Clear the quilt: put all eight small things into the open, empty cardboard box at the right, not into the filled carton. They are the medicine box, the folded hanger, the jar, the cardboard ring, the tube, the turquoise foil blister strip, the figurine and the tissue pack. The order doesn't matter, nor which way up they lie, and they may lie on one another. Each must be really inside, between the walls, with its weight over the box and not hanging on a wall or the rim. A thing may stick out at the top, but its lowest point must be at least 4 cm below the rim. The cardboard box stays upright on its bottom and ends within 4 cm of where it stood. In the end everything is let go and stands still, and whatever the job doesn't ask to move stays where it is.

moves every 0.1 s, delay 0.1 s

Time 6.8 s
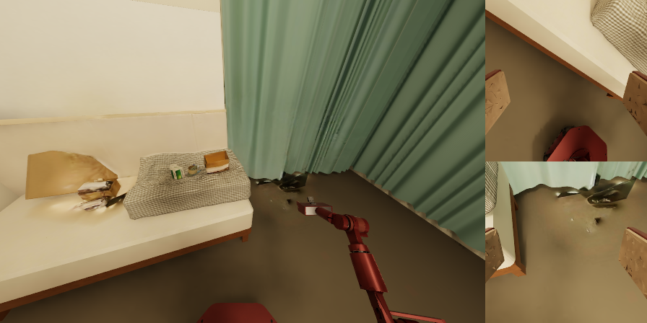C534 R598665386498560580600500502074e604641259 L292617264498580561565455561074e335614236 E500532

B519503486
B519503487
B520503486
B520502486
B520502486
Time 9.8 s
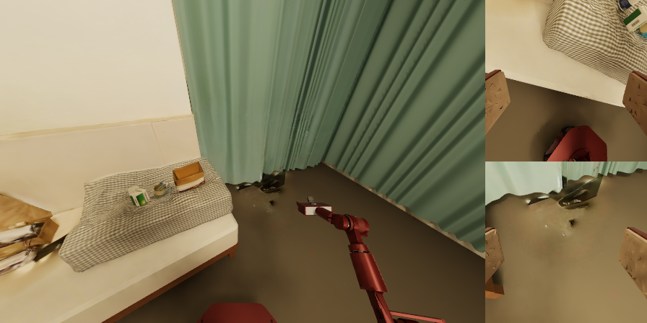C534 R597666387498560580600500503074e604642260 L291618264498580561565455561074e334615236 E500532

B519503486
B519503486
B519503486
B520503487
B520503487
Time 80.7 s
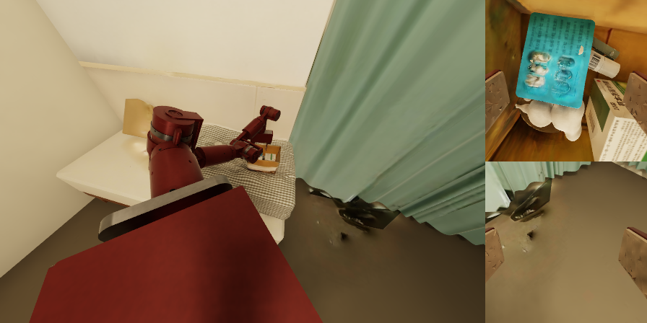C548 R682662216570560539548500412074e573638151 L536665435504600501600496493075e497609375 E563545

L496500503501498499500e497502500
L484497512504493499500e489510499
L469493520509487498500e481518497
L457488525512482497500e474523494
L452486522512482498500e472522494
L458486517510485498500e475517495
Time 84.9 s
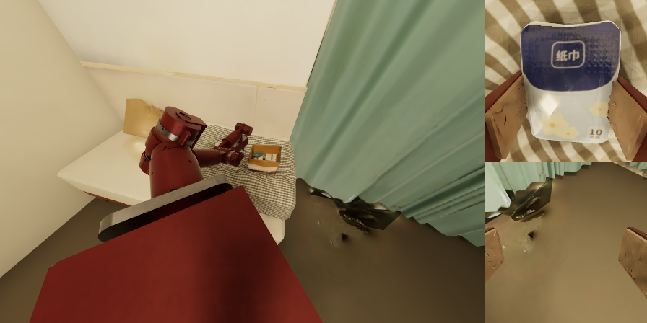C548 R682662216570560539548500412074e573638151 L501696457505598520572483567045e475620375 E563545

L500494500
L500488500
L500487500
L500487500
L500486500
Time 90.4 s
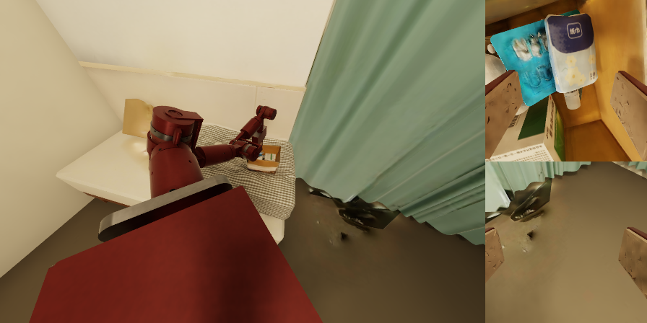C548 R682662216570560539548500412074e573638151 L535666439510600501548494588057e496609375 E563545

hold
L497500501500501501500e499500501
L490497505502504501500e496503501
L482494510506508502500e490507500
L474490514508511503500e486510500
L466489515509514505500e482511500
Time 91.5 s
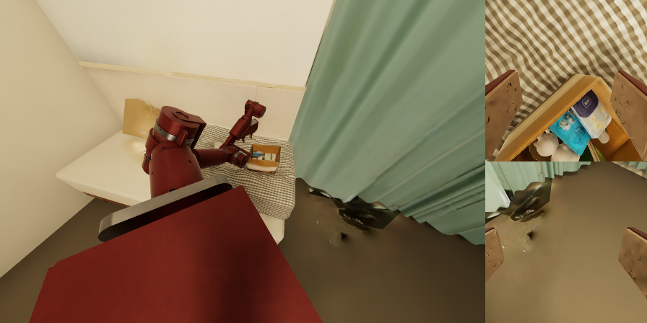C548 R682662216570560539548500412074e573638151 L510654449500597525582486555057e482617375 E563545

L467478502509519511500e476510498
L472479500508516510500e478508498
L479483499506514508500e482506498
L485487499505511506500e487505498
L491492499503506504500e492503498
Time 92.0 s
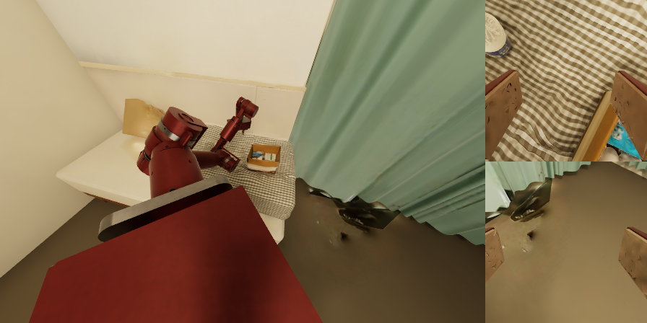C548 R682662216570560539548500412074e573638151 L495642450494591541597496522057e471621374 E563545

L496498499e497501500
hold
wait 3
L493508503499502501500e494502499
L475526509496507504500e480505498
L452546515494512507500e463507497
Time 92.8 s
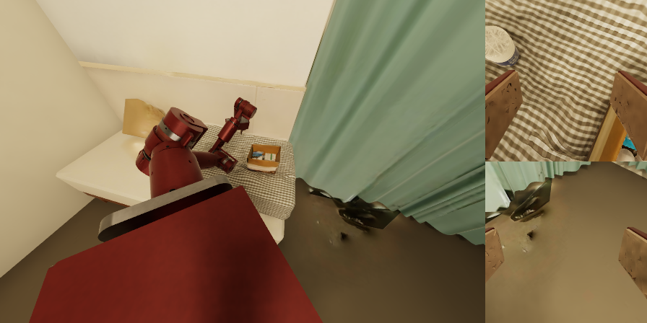C548 R682662216570560539548500412074e573638151 L492645451493591541599500517057e467622373 E563545

L435555517493515509500e452507495
L431552515493515508500e452503495
L438539511495512506500e459501495
L458523506497507504500e473499496
L483509501e489500498
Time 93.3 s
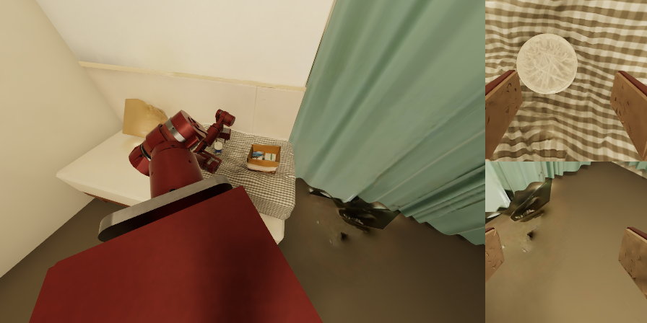C548 R682662216570560539548500412074e573638151 L458670458489594532599514491057e446624371 E563545

L497502500
hold
hold
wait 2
L500506502500500499517
L500511504500500498517
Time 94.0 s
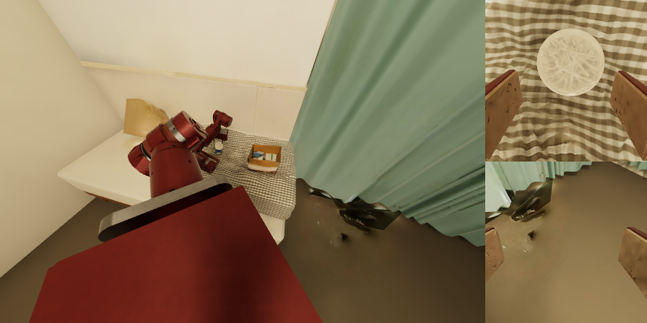C548 R682662216570560539548500412074e573638151 L458671459490594532598514490070e444624371 E563545

L500512505
L500513505
L500509503
L500508503
L499511504
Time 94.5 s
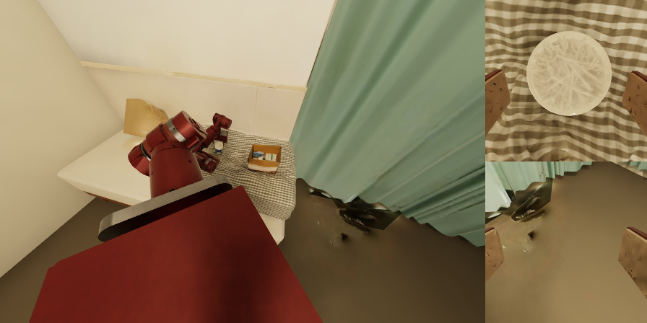C548 R682662216570560539548500412074e573638151 L457677461491594532599513490074e444624371 E563545

L499511504
L500510504
L500507502
L499505501
L500505502
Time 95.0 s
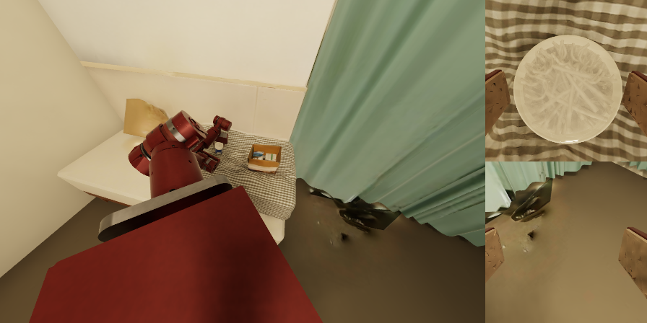C548 R682662216570560539548500412074e573638151 L457681462491594532599513490074e445624371 E563545

L500504502
L500503501
L500502501500500499460
L500501501500500499460
L500500500500500500460
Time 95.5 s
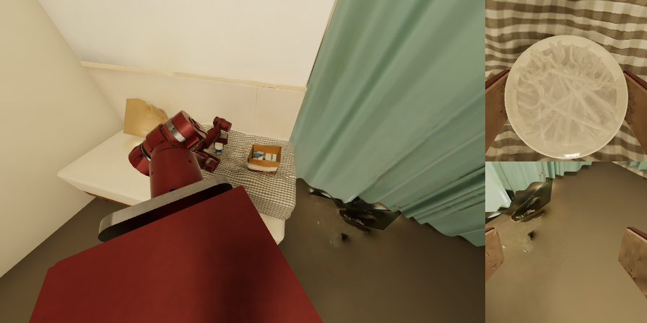C548 R682662216570560539548500412074e573638151 L457683463491594532599512490063e445624371 E563545

L500500500500500500460
L500500500500500500460
L500494500
L500488500
L500486500
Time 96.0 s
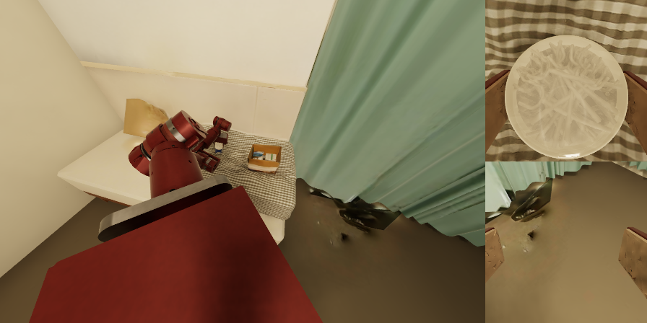C548 R682662216570560539548500412074e573638151 L457682463492595532599512490063e445624372 E563545

L500486500
L500486500
L500492500
L500498500
hold
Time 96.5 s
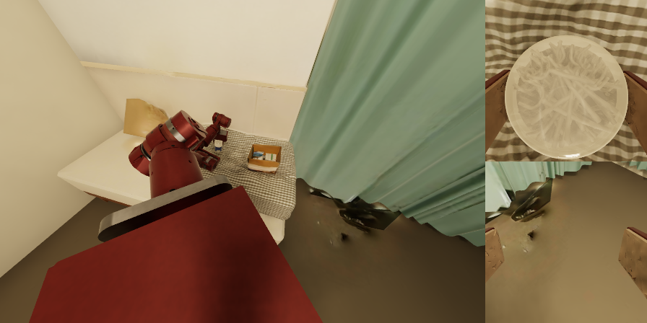C548 R682662216570560539548500412074e573638151 L457676463492595532599512490063e448623373 E563545

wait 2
L525492497500501497490e512501501
L587469488501503491490e541502502
L646436473503506484490e571498502
L595454481503505489490e548498501
L595439472504505488490e553491500
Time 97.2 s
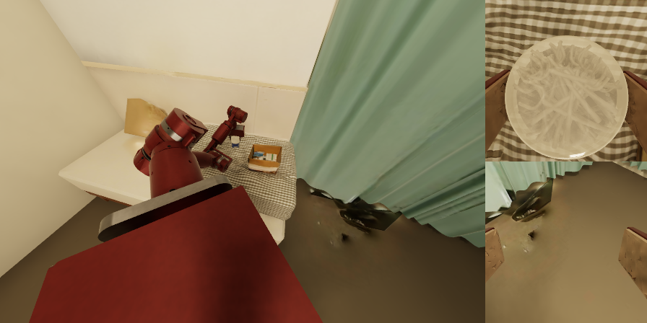C548 R682662215570560538548500412074e573638151 L496659457507594534599498485063e463623374 E563545

L615413456505506484490e568483499
L589425463505506486490e555483499
L533468486502502495490e522491500
L506494498
hold
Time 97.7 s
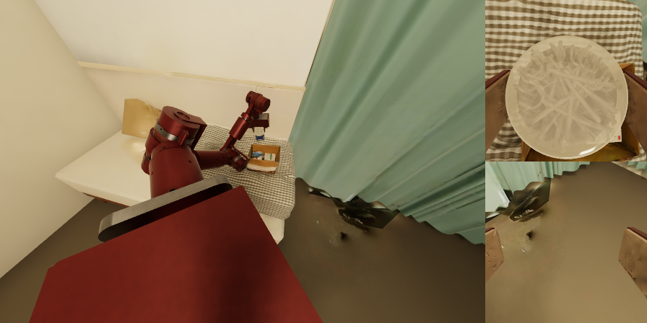C548 R682663216570560538548500412074e573638151 L532632443526589539596482478063e485618373 E563545

hold
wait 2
L508507499e501502497
L530524496500500499490e508506488
L552543490e515510479
L563553482500501498490e518511474
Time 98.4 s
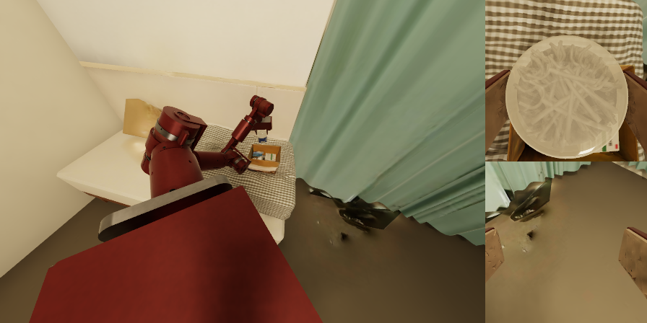C548 R682663216570560539548500412074e573638151 L543641442526588539596481479063e487619369 E563545

L557549479e515510476
L538534483501502499490e510506483
L514513491e504503492
L502502498
hold
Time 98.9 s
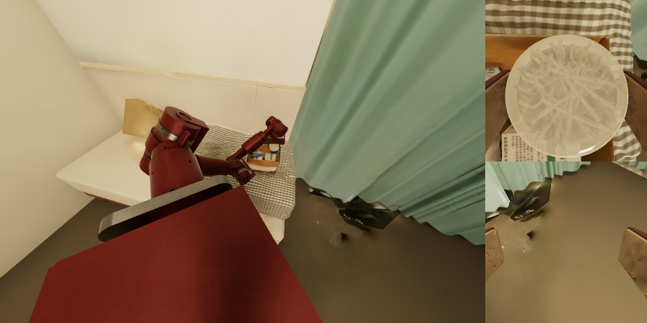C548 R682663215570560538548500412074e573638151 L560656434529588539595479476063e492623361 E563545

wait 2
L500506500
L500512500
L500514500
L500514500
L500514500
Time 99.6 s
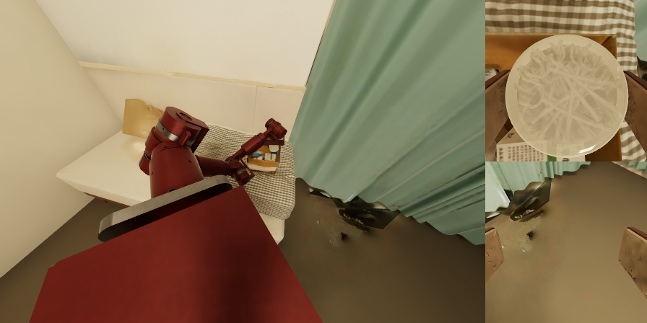C548 R682663215570560538548500412074e573638151 L560661435529587539595479476063e491624360 E563545

L500513500
L500513500
L500511500
L500507500
L500505500
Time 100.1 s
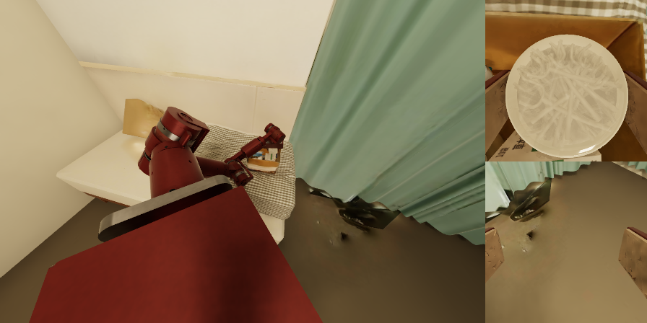C548 R682663215570560538548500412074e573638151 L560667435529587540595480476063e490625359 E563545

L501505500
L500502500500500500514
L500500500500500500506
hold
hold
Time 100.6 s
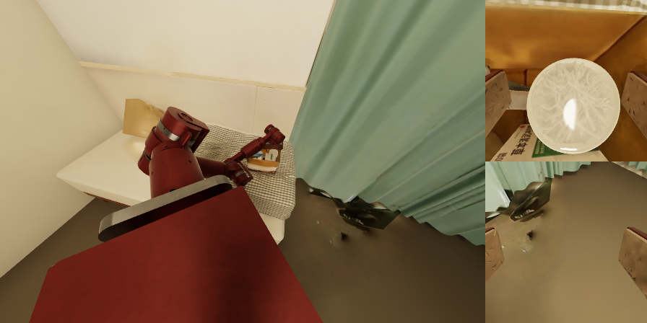C548 R682663215570560538548500412074e573638151 L560668435529587540595480476070e490625359 E563545

hold
hold
hold
L500494500
L500488500
L500486500
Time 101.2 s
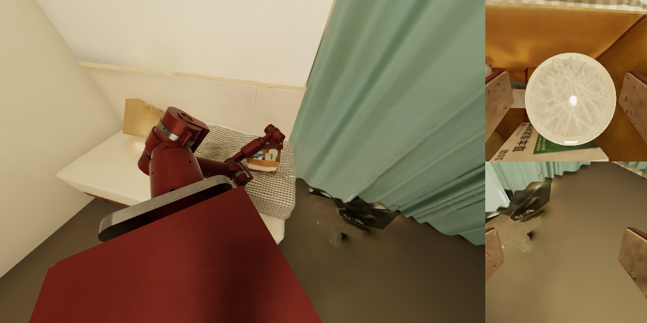C548 R682663215570560538548500412074e573638151 L560667435528588539595480476069e490625359 E563545

L501486500
L500491500
L500491500500500500505
L500489500500500500505
L500493500
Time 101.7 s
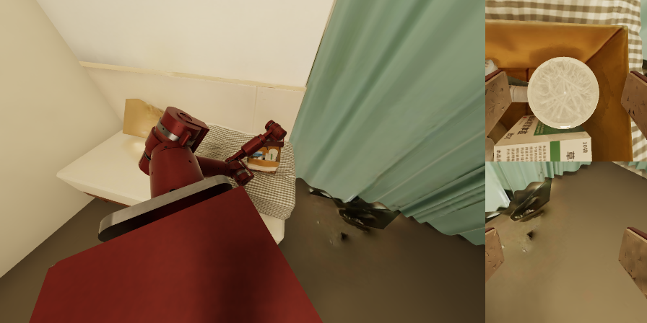C548 R682663215570560538548500412074e573638151 L560661435529588539595479477073e491624360 E563545

hold
hold
hold
L499497500499500501500e502498502
L496489498498500503500e505494505
L490479496497500505500e509489508
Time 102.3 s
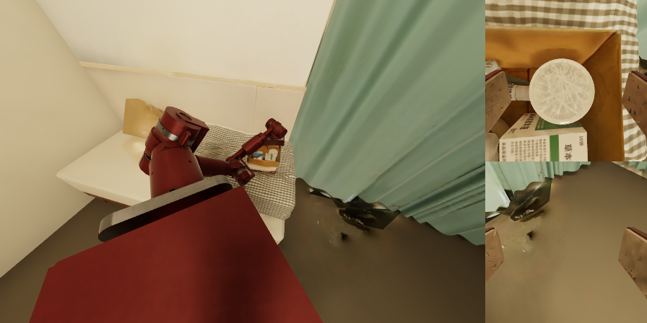C548 R682663215570560538548500412074e573638151 L559658434527589537595481477073e493622362 E563545

L486471494495501507500e512485511
L482465491494501508500e514481514
L480461489494501508500e513480514
L478461487494501509500e513479514
L480465488495501507500e511481512
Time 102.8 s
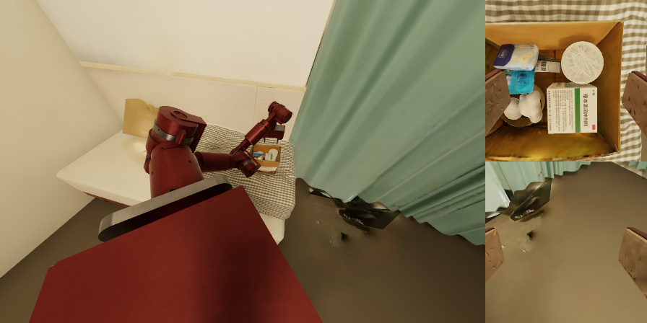C548 R682663216570560538548500412074e573638151 L550642429514595528597492477073e498614367 E563545

L484473490496501505500e508485509
L489483493497500503500e505490506
L496493498e502495502
hold
hold
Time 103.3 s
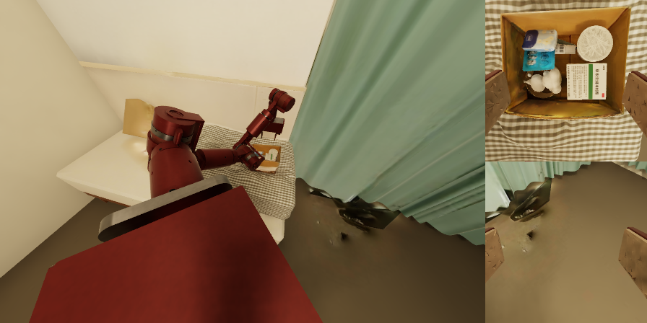C548 R682663216570560538548500412074e573638151 L544632426508597523597497476073e502609370 E563545

hold
hold
hold
hold
hold
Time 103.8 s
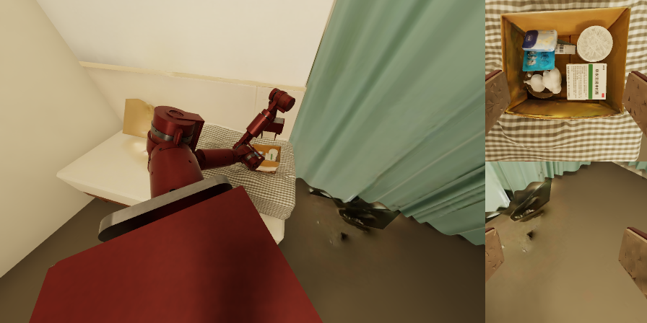C548 R682663216570560538548500412074e573638151 L544632426508597523597497476073e502609370 E563545

hold
hold
hold
hold
hold
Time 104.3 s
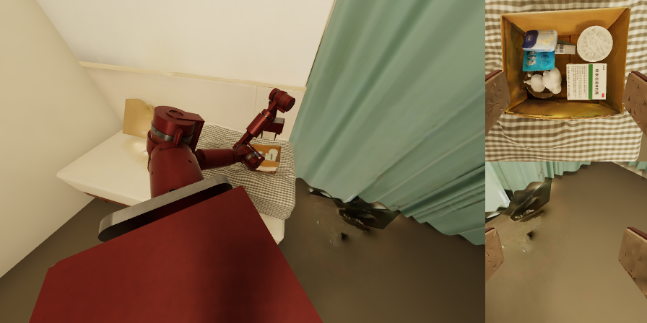C548 R682663216570560538548500412074e573638151 L544632426508597523597497476073e502609370 E563545

hold
hold
hold
hold
hold
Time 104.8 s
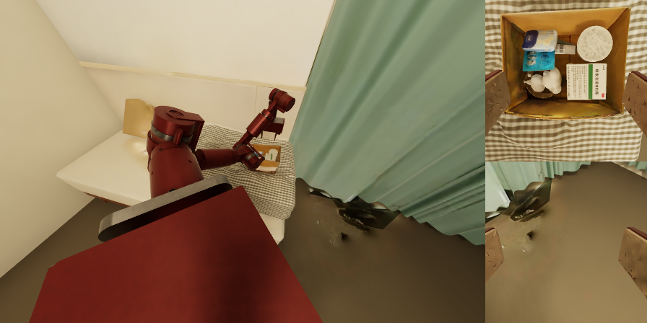C548 R682663216570560538548500412074e573638151 L544632426508597523597497476073e502609370 E563545

done
